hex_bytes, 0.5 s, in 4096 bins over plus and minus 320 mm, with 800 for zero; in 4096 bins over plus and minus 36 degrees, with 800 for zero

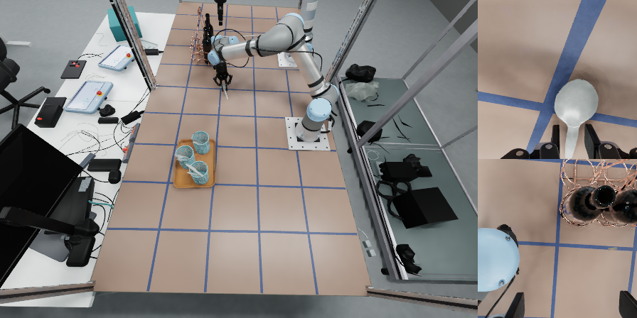R -88 701 1383, -3 100 4, -5 -4 100, 88. L -60 1011 1120, 16 82 -55, 96 0 27, 27. Camera 1026, 4 87 49, 100 -4 0

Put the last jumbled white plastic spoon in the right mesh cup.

80080080080080080000072C7DD74D7C086975BFFC
